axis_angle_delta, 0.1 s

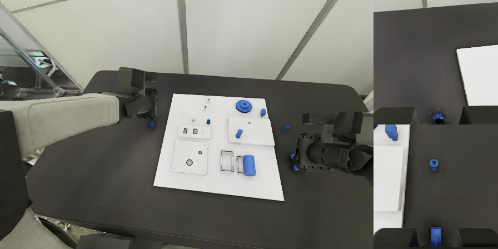R 309 -299 17, 50 -2 -86, -2 -100 1, 12. L 466 187 27, 67 -8 -74, -13 -99 0, 13. Camera 123 10 512, 53 8 -84, 8 -100 -4

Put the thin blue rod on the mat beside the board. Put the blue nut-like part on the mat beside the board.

right position: -0.1 -0.1 -0.2; rotation: -0.41 0.91 0.09 0.3; gripper: 3.3
left position: -0.2 0.0 0.0; rotation: -0.76 0.25 0.61 0.1; gripper: 3.3
